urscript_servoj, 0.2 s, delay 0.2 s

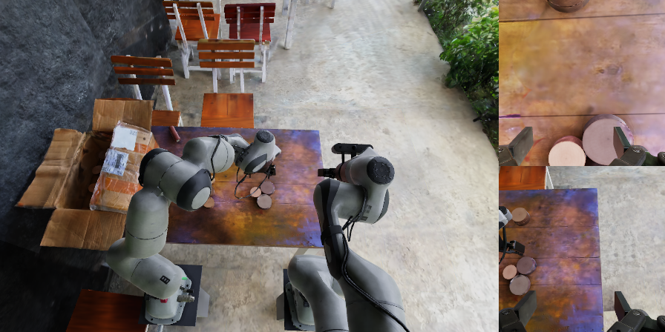R joints -6 -63 -6 -163 -1 126 -9, 350 -345 385, 46 -1 -89, 0 -100 1, 88. L joints -26 30 -11 -113 10 142 -44, 496 -76 64, 3 0 -100, -1 -100 0, 88. Camera -149 -35 1277, 50 1 -86, 4 -100 1
servoj([-0.1017, -1.0982, -0.1023, -2.8381, -0.0253, 2.2000, -0.1611]) # right
rq_move(1) # right
servoj([-0.4557, 0.5194, -0.1972, -1.9719, 0.1832, 2.4837, -0.7640]) # left
rq_move(0) # left

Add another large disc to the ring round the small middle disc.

rq_move(0) # right
servoj([-0.3912, 0.6783, -0.2098, -1.7082, 0.1876, 2.3519, -0.5336]) # left
